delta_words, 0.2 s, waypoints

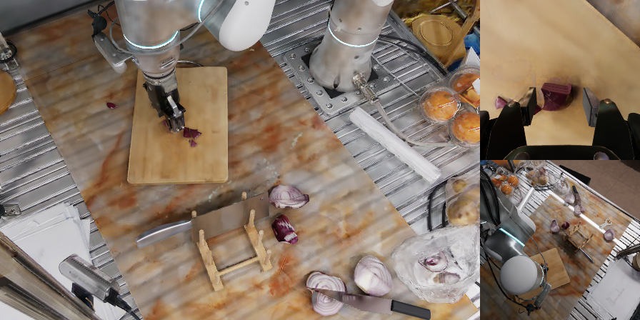R -134 954 589, -1 100 0, -60 0 80, 51. Camera 999, 4 89 46, 100 -4 0

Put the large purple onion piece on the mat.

R right 4 down 7 away 2 tipaway 0 close 1
